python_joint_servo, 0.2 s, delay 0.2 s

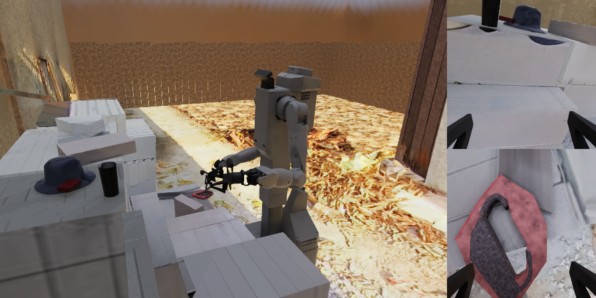R joints 17 -5 -3 95 -23 -46 -19, 440 -305 95, 48 -14 -86, -28 -96 -1, 89. L joints 11 25 24 -91 28 28 33, 689 524 571, 97 -23 -1, -22 -96 19, 89. Torso joints -240. Base. Camera 1109 1724 1193, -35 -87 -34, -93 37 0
right.servo_j([0.301, -0.086, -0.057, 1.661, -0.395, -0.801, -0.331])
right.gripper.move(0.089)
left.servo_j([0.200, 0.433, 0.426, -1.581, 0.487, 0.483, 0.570])
left.gripper.move(0.089)
torso.move(-0.240)
base.move(0.000, 0.000, 0.000)

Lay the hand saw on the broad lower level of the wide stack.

base.move(0.018, -0.007, -0.001)
